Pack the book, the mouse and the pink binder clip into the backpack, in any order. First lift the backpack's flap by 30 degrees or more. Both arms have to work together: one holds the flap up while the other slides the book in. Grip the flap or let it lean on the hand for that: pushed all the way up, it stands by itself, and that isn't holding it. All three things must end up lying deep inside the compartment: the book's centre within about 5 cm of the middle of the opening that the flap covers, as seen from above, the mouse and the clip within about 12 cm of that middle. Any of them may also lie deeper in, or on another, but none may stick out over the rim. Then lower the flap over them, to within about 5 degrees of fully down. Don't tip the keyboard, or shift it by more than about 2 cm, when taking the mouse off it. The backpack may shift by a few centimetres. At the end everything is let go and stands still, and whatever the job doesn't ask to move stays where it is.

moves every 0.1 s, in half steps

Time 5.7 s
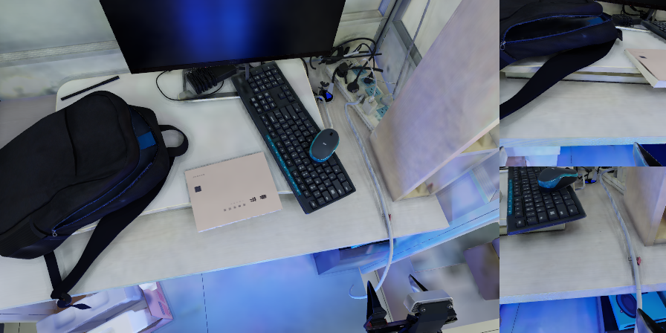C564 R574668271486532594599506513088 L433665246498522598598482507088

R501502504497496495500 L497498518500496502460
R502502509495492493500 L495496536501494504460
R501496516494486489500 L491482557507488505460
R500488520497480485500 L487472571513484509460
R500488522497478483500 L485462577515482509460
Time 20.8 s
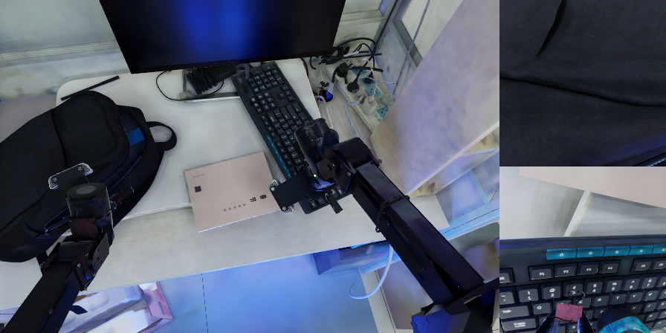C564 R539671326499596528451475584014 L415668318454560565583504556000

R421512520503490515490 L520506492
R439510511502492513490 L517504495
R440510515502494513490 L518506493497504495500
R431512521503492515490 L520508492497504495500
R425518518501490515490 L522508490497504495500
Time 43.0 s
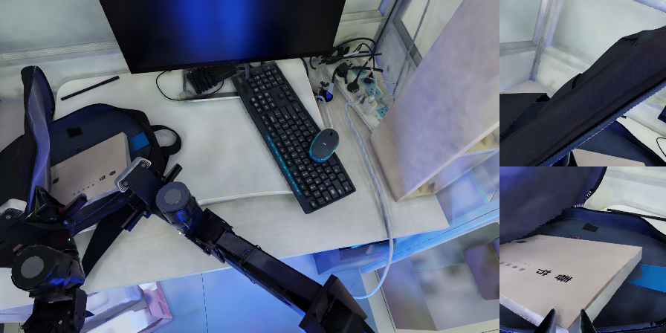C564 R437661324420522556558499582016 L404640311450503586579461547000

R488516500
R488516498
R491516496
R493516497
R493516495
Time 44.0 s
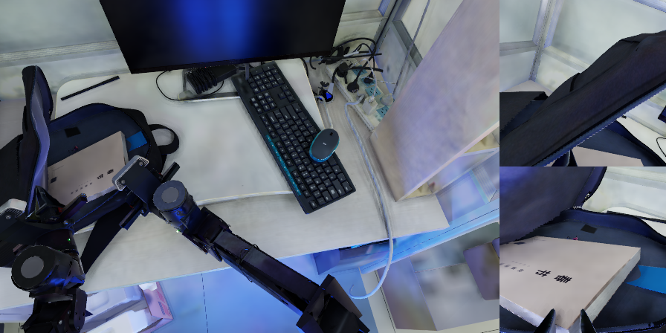C564 R435661325420521557558499582016 L404640311450503586579461547000

R497512495
R497512495
R499510496
R499510496
R499510496
R499508496
R499508496
R499508496
R499508496
R499508496
R499506496
R499506496
R499506496
R498506498
R498506498
R498506498
R500506498
R500504498
R500504498
R498506498
R500496498
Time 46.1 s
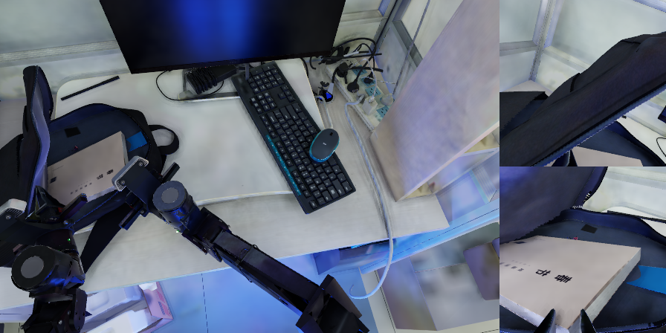C564 R435661325420521557558499582016 L404640311450503586579461547000

R500488498
R510480492
R520462490
R527450495505502507500
R531432510512506512500
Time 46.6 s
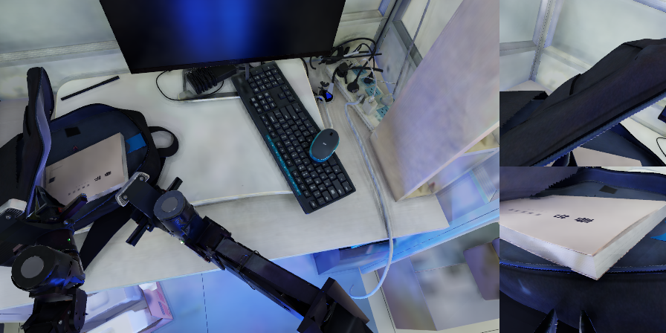C564 R437671317420535549553502585016 L404640311450503586579461547000

R532418526515512517500
R524422535519512520500
R517430538517512517500
R513434539517512517500
R513436541517512517500
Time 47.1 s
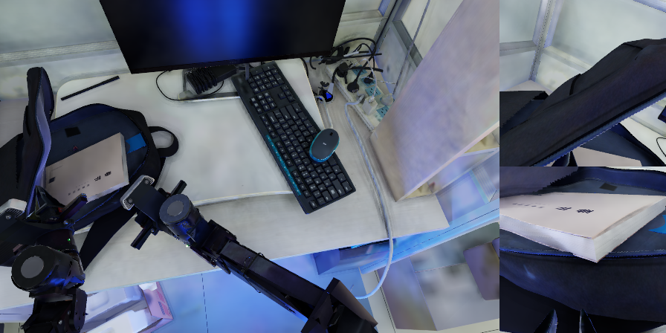C564 R439671316420534549553502585016 L404640311450503586579461547000

R513436541517512517500
R513440541515512517500
R513442541515512515500
R513442539515512515500
R513438539515512515500
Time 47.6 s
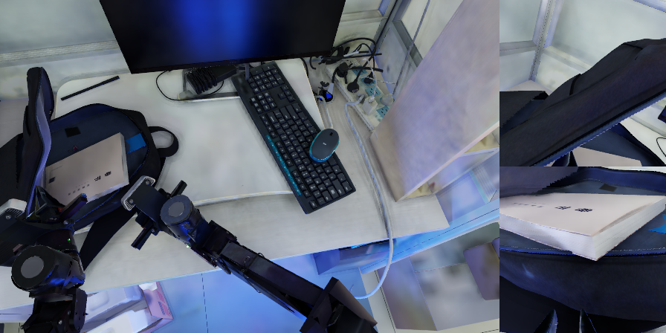C564 R439672316420533550553502585016 L404640311450503586579461547000

R513436539515512515500
R513436539515512515500
R513436539515512515500
R510444532512510512500
R504456519508506510500
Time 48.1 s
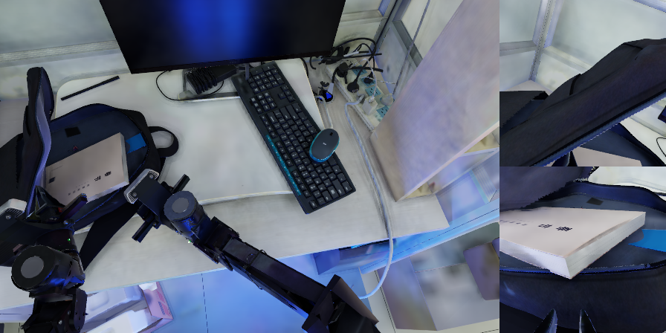C564 R441668320420528554556500583016 L404640311450503586579461547000

R500470508505502507500
R499482504
R502490502
R502494502
hold
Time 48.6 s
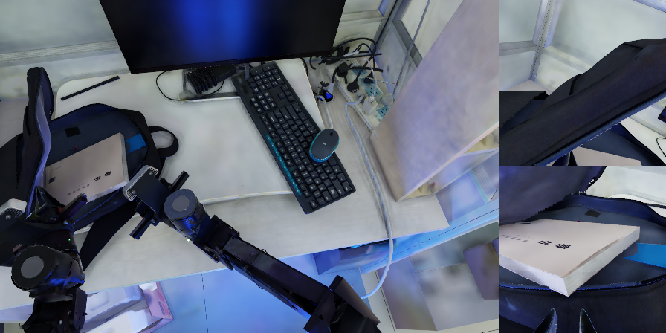C564 R440664321420525555557500582016 L404640311450503586579461547000

hold
hold
hold
R496500497500502500483
R494500497498502502483
R487500495493504503500
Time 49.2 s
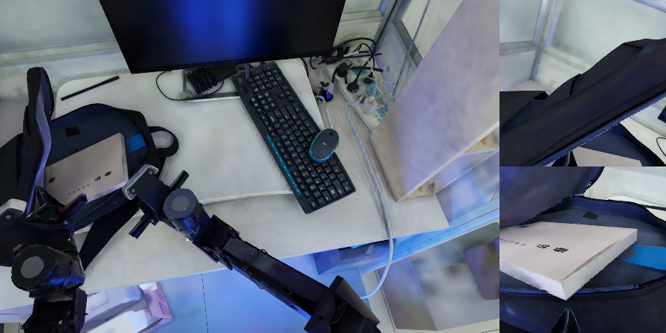C564 R440663321421524556558501582000 L404640311450503586579461547000

R481504490489506502500
R480514490485508501500
R480526488484508499500
R485528495486508497500
R486524499488506498500
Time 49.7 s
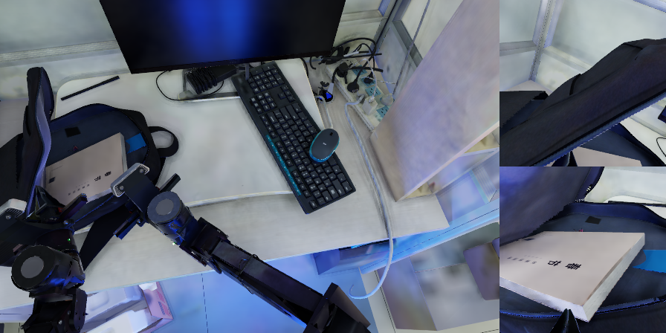C564 R436660320423525559562509578000 L404640311450503586579461547000

R487522504493502497500
R488524508495500495500
R492524509
R494524509
R494522511
